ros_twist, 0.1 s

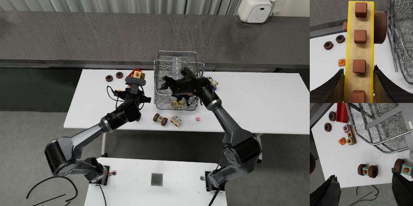R 355 -38 282, 43 51 -74, -25 -73 -64, 63. L 321 122 305, 81 10 -58, -5 -97 -23, 31. Camera -130 -2 938, 52 3 -85, 5 -100 -1

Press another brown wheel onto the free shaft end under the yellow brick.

right_twist: {linear: {x: -0.010, y: -0.110, z: -0.036}, angular: {x: -0.63, y: -0.05, z: 0.16}}
right_gripper: {position: 0.064}
left_twist: {linear: {x: 0.001, y: 0.003, z: 0.007}, angular: {x: 0.61, y: -0.06, z: -0.36}}
left_gripper: {position: 0.017}
